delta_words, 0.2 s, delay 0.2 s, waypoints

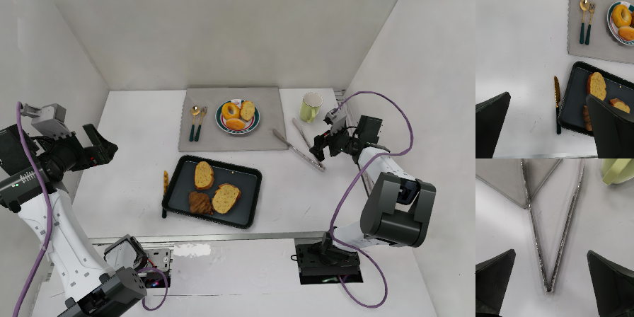R 320 738 494, -46 56 69, 82 -4 58, 86. L -372 546 344, 8 49 87, 96 -26 6, 86. Camera 856, 1 87 50, 100 -1 0

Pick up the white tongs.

R down 2 tipaway 0 open 1 L right 1 up 1 tipleft 1
